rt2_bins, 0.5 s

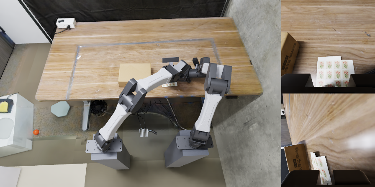R 409 -204 13, 34 77 -54, -23 -48 -84, 0. L 392 -141 50, 67 3 -74, 4 -100 0, 18. Camera -181 31 952, 47 0 -88, -4 -100 -2

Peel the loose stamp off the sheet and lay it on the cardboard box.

0 143 124 139 123 113 129 255 136 171 147 130 132 108 213
